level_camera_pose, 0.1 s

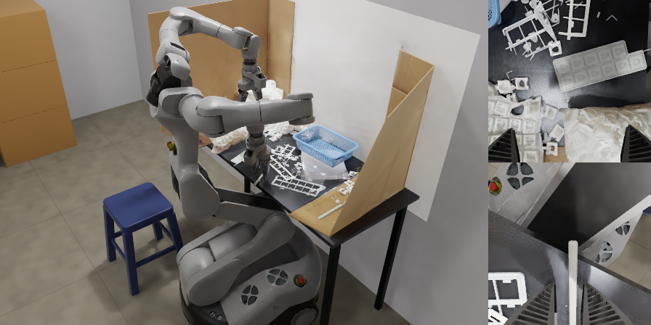R 73 1209 1673, 10 98 18, -89 1 45, 30. L 27 1051 1970, 0 100 0, -79 0 -61, 119. Base. Camera 1226, 0 56 83, 100 0 0
R518802668510598518411501545030 L507763742500600500421500439119 B500500500

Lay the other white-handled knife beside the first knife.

R518803668510598518411501545029 L507763743500600500421500439119
